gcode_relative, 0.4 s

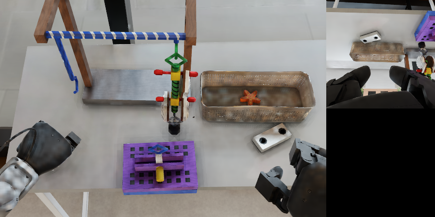R 237 -168 183, 70 7 -71, -10 100 0, 28, tips -20 81 124, -19 116 116, -53 60 57. L 316 268 24, 36 33 -87, 69 -73 1, 59, tips 6 47 129, 6 116 134, 42 40 58. Camera -3 -1 702, 55 5 -83, 6 -100 -2

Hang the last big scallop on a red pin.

T1 G91 G1 X0.0 Y0.0 Z0.0 A0.0 B0.0 C0.0 S34.2
T2 G91 G1 X0.2 Y0.0 Z-7.2 A0.1 B0.1 C0.0 S66.5
